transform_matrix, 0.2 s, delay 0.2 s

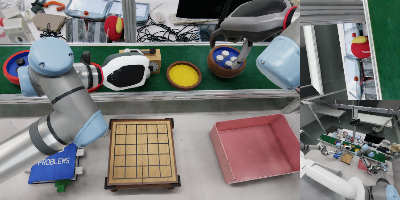R 625 -317 190, -10 24 -97, 91 41 0, 89, tips -30 79 209, -26 183 209, -24 122 123, -45 121 109, -64 116 91. L 688 -20 61, 57 -1 -82, 3 -100 4, 74, tips 37 85 203, 32 174 203, 26 121 120, 47 120 105, 66 113 87. Camera 194 -24 623, 52 -8 -85, -7 -100 5
right matrix: -0.395 0.913 -0.103 0.625 0.881 0.408 0.239 -0.317 0.261 0.003 -0.965 0.190; gripper: 0.089; thumb: -0.030 0.079 0.209; index: -0.026 0.183 0.209; middle: -0.024 0.122 0.123; ring: -0.045 0.121 0.109; little: -0.064 0.116 0.091
left matrix: 0.819 0.028 0.573 0.688 0.044 -0.999 -0.014 -0.020 0.572 0.036 -0.819 0.061; gripper: 0.074; thumb: 0.037 0.085 0.203; index: 0.032 0.174 0.203; middle: 0.026 0.121 0.120; ring: 0.047 0.120 0.105; little: 0.066 0.113 0.087

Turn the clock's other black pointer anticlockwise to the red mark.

right matrix: -0.394 0.913 -0.102 0.625 0.881 0.407 0.240 -0.317 0.260 0.005 -0.965 0.190; gripper: 0.096; index: -0.026 0.182 0.209
left matrix: 0.818 0.029 0.575 0.689 0.046 -0.999 -0.016 -0.014 0.574 0.039 -0.818 0.062; gripper: 0.071; index: 0.032 0.174 0.204
